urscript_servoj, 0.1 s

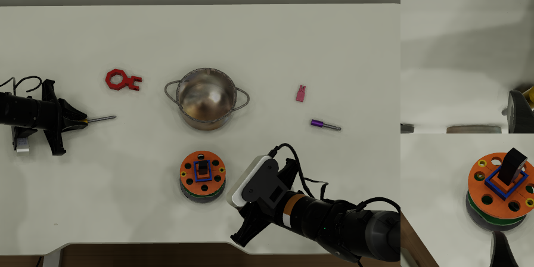R joints 47 92 -17 -11 -26 4, 195 -69 140, 41 58 -71, 81 -58 -1, 42. L joints 17 133 -62 -69 46 -30, 369 265 17, 19 -64 -74, 96 28 1, 12. Camera 6 -3 885, 37 1 -93, 3 -100 0
servoj([0.8271, 1.6006, -0.3041, -0.1833, -0.4452, 0.0720]) # right
rq_move(149) # right
servoj([0.2970, 2.3178, -1.0862, -1.1967, 0.7998, -0.5269]) # left
rq_move(225) # left

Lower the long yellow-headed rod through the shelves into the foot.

rq_move(151) # right
servoj([0.2969, 2.3178, -1.0862, -1.1986, 0.7983, -0.5269]) # left
rq_move(250) # left
